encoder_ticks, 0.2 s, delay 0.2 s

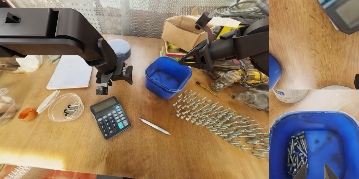R joints -58 57 54 -127 -78 -12 65, 495 -149 191, 41 52 -75, 78 -62 0, 20. L joints 86 -39 -89 126 -26 -71 22, 434 99 104, 1 -30 -95, 7 95 -30, 100. Torso joints 124. Base. Camera 218 26 410, 52 2 -85, 6 -100 1
1387,2695,2667,601,1163,1912,2789,20,3028,1606,1033,3476,1750,1236,2298,100,124,0,0,2048

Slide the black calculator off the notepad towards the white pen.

1387,2695,2667,601,1163,1912,2789,20,3043,1584,1031,3484,1754,1274,2297,100,124,0,0,2048
